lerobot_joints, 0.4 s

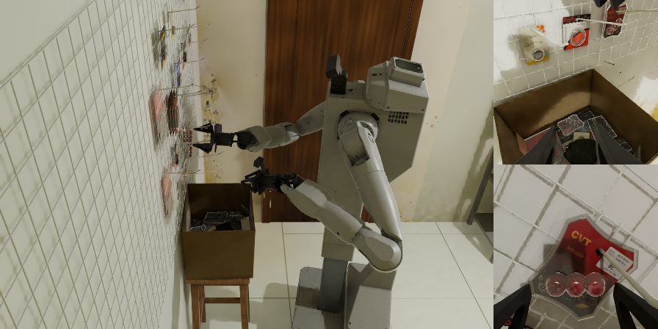R joints -47 -12 59 101 -15 -43 -37, 667 162 1358, 96 26 12, 16 -82 55, 71. L joints -37 49 22 -146 57 30 -14, 426 275 1247, 92 -29 -28, -30 -95 -1, 32. Torso joints -154. Base. Camera 109 1746 2355, 17 -81 -56, -98 -21 0
{"right_j1.pos": -47.0, "right_j2.pos": -11.7, "right_j3.pos": 58.9, "right_j4.pos": 101.4, "right_j5.pos": -15.4, "right_j6.pos": -42.6, "right_j7.pos": -37.3, "right_grip.pos": 79, "left_j1.pos": -37.4, "left_j2.pos": 48.9, "left_j3.pos": 21.8, "left_j4.pos": -146.1, "left_j5.pos": 56.8, "left_j6.pos": 29.8, "left_j7.pos": -14.0, "left_grip.pos": 36, "t1.pos": -154.3, "forward.pos": 0.0, "left.pos": 0.0, "turn_left.pos": 0.0}

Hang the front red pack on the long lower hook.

{"right_j1.pos": -48.6, "right_j2.pos": -11.8, "right_j3.pos": 60.2, "right_j4.pos": 99.7, "right_j5.pos": -17.1, "right_j6.pos": -41.4, "right_j7.pos": -37.6, "right_grip.pos": 80, "left_j1.pos": -37.4, "left_j2.pos": 48.9, "left_j3.pos": 21.8, "left_j4.pos": -146.1, "left_j5.pos": 56.8, "left_j6.pos": 29.8, "left_j7.pos": -14.0, "left_grip.pos": 36, "t1.pos": -154.3, "forward.pos": -0.1, "left.pos": 0.0, "turn_left.pos": 0.0}
